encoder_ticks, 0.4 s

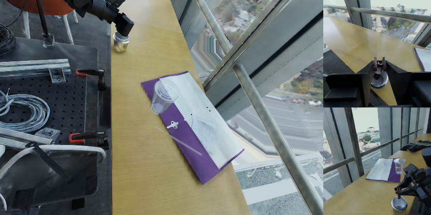R joints 38 115 64 23 0 0, 428 336 143, 69 54 -48, 61 -79 -1, 24. Camera 347 -320 518, 37 50 -79, 93 -16 33
2483,3360,2779,2304,2051,2054,24

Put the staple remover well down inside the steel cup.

2482,3447,2751,2419,2049,2056,18
